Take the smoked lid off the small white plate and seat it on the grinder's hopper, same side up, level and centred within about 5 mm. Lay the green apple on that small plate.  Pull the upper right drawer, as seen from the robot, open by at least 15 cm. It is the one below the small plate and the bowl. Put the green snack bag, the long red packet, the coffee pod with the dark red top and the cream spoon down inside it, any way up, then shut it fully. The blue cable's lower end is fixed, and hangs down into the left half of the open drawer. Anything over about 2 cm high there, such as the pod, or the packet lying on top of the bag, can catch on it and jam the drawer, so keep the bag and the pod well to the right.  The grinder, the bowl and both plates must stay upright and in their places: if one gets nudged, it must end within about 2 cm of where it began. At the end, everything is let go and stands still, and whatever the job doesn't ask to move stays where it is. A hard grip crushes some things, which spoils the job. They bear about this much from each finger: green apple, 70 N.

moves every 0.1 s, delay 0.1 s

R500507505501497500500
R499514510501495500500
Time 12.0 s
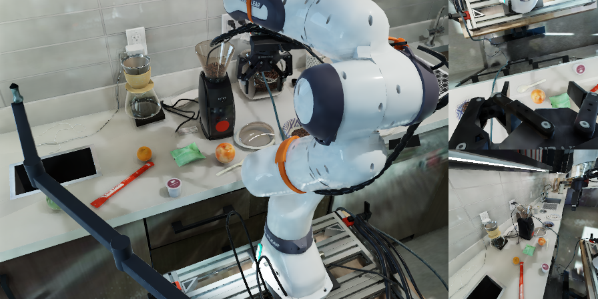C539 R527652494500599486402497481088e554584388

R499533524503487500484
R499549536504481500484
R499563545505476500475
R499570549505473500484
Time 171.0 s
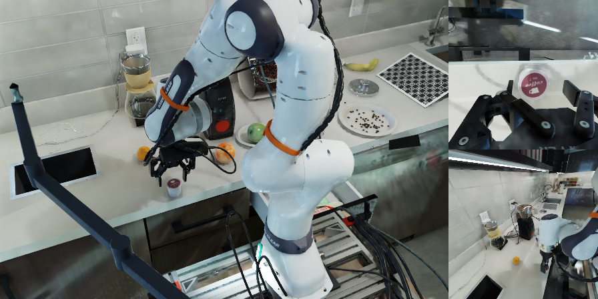C539 R460732487493599488408489462077e524578449

R503514502
R502506502
R501502503
R502500504
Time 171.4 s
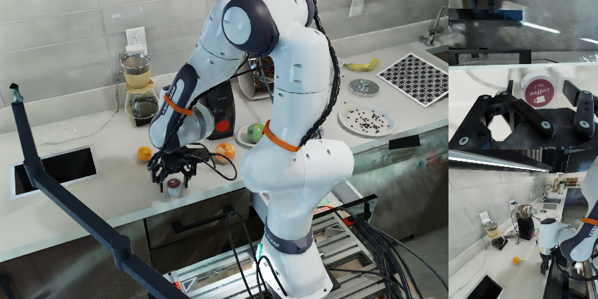C539 R460735487493599486408488462077e523581455

R503500504
R504501504
R504501503
R503500501
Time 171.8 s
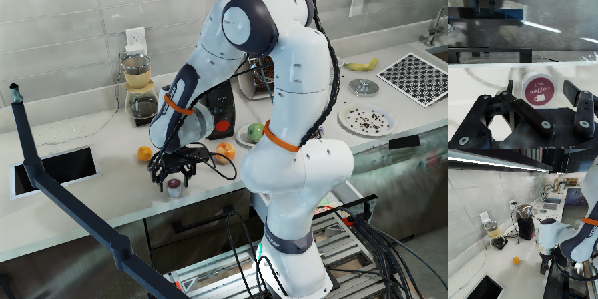C539 R461736488493599487408489461077e523581455

hold
hold
hold
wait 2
R501500500500500500460
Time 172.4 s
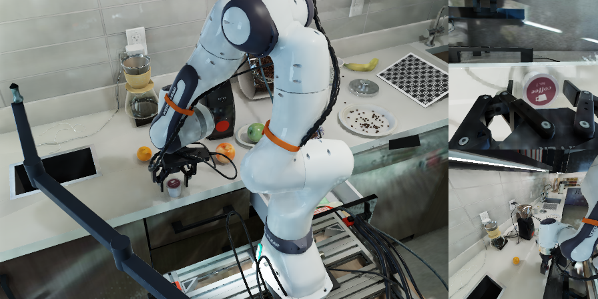C539 R461736488494599488408489461077e523581455

R501500500500500500460
R501500500500500500460
R501500500500500500460
R501500500500500500460
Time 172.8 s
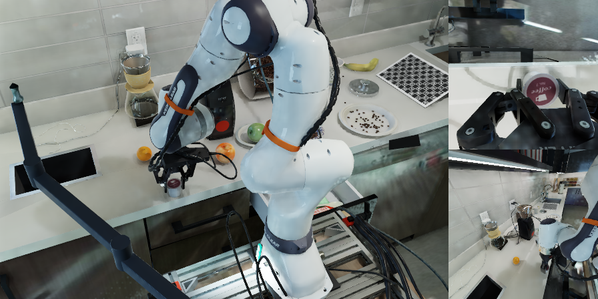C539 R461736488494599488408489461051e523581455

R501500500500500500460
R501500500500500500460
R501500500500500500460
hold
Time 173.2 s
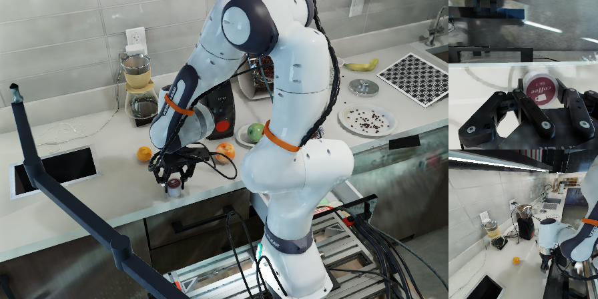C539 R461736488494599488408489461050e524580453

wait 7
R501491500
R501482500
R502461500
R504442500
R522440505
R539444511
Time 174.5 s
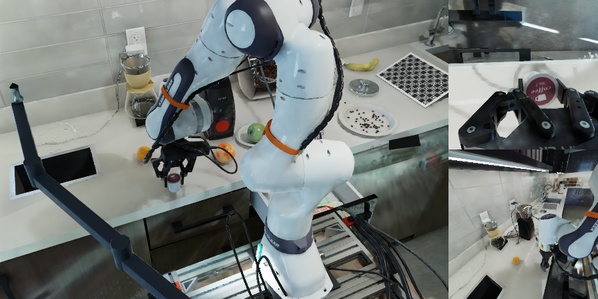C539 R462726489493599486408488463050e525577443

R562459516
R579473520
R587483521
R588487521
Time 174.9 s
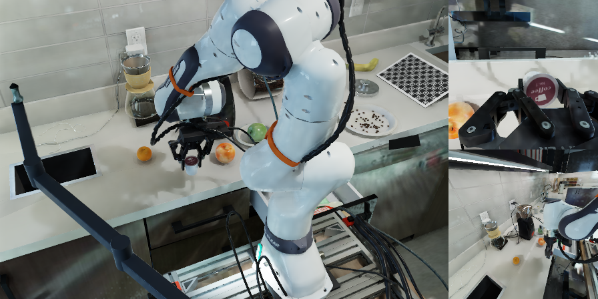C539 R482716496495599488408491462050e529574426

R586488520
R584487520
R584488519
R585490517499498500490
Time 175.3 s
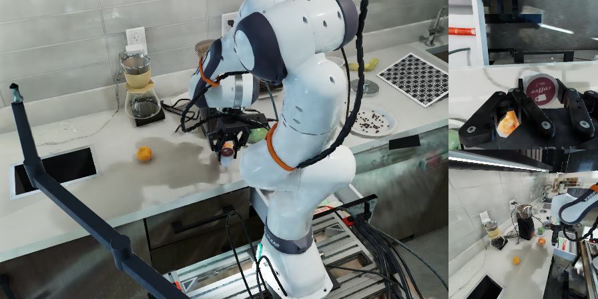C539 R512714504493599488407489464050e533574421

R585494512
R585497508
R586501503
R586504499499497500490
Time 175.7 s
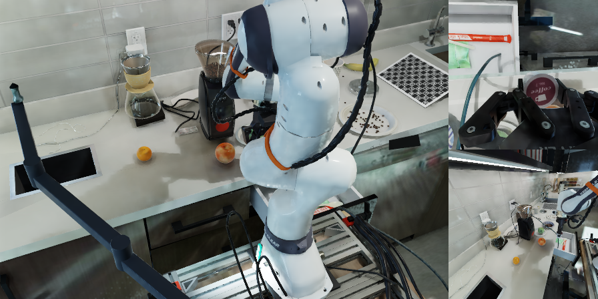C539 R536713507494599489407490464050e535574422

R586508496499497500490
R586511495499497500490
R587514497
R588515500
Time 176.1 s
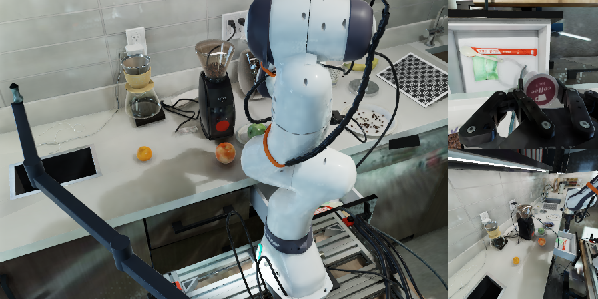C539 R562715503494599488407490464050e539573426

R582522503
R576528504
R556544505499497501490
R540557505499497501490
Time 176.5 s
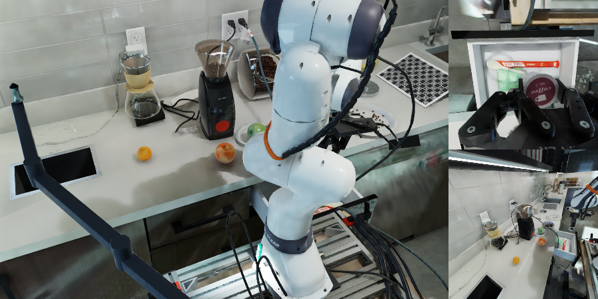C539 R585721501494599489407491464050e547574435

R523571505498497501490
R514580504498497501490
R510584503499497501490
R509585502e556548574
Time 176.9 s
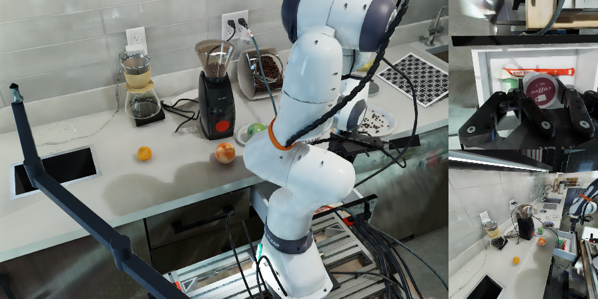C539 R589740500494599488407490464050e558580452

R510581502e552552567
R510576502
R509567505
R508560505
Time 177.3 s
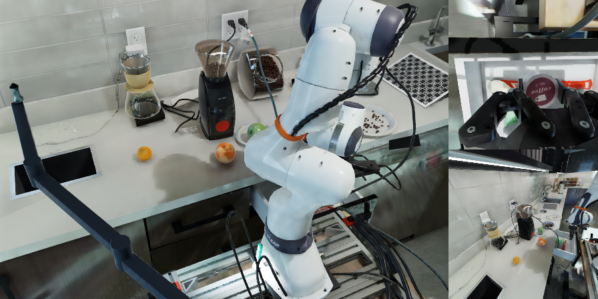C539 R590761497494599487408489462050e570592469

R508546506
R507535506
R507525507
R506519507
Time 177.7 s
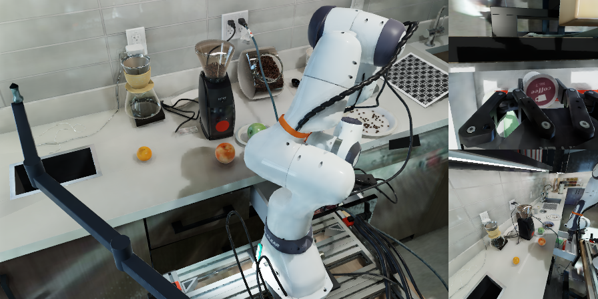C539 R591772497493599487408489462050e576601477

R506516506
R505515506
R505514505
R505514505
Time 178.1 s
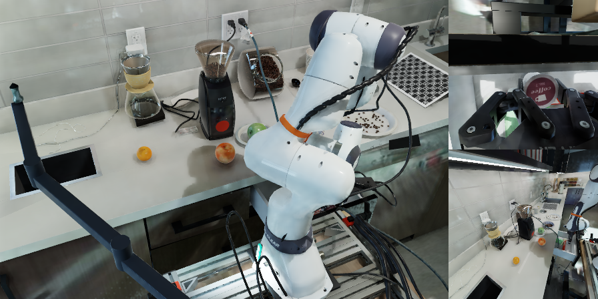C539 R591774497493599487408489462050e577604479

R505512505501500499516
R504510505501500499516
R504508505501500500516
R503506505501500500511
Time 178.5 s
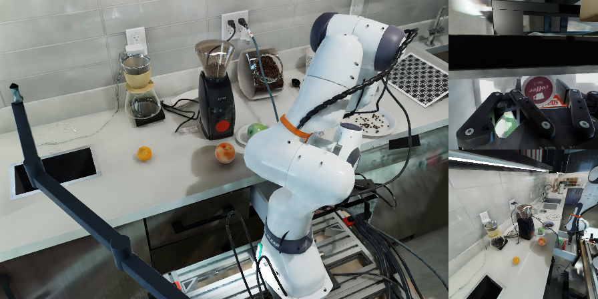C539 R592776497493599487408489462065e578605480

R503506506
R503505505
R502505504
R501504503
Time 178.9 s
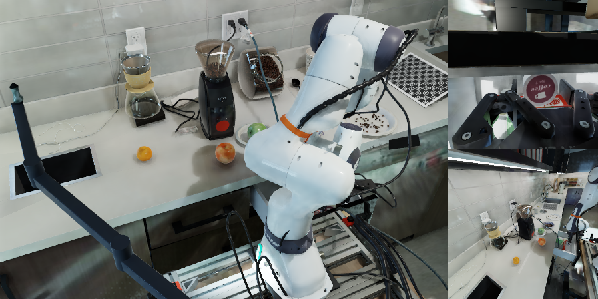C539 R593777498494599487408489462067e578606480

R500503502
R499501502
R498500501
R498499501
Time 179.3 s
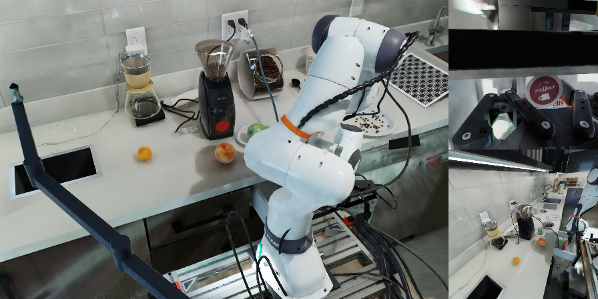C539 R593778498494599487408489462067e579607481

R499499501
R499499500
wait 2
R499490500
R498481501
R498466502
